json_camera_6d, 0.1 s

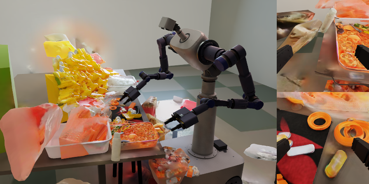R -130 79 2152, -74 66 -13, -42 -31 85, 82. L 182 196 1495, -88 45 -16, -32 -32 89, 82. Camera 861, 0 -94 -34
{"right": {"position": [-0.130, 0.079, 2.152], "rotation": [-0.524, -0.685, -0.507, -0.422, -0.308, 0.853], "gripper": 0.082}, "left": {"position": [0.182, 0.196, 1.495], "rotation": [-0.350, -0.837, -0.421, -0.320, -0.316, 0.893], "gripper": 0.082}}

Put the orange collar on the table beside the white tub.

{"right": {"position": [-0.126, 0.090, 2.129], "rotation": [-0.554, -0.678, -0.484, -0.390, -0.302, 0.870], "gripper": 0.082}, "left": {"position": [0.182, 0.196, 1.495], "rotation": [-0.350, -0.837, -0.421, -0.322, -0.315, 0.893], "gripper": 0.082}}
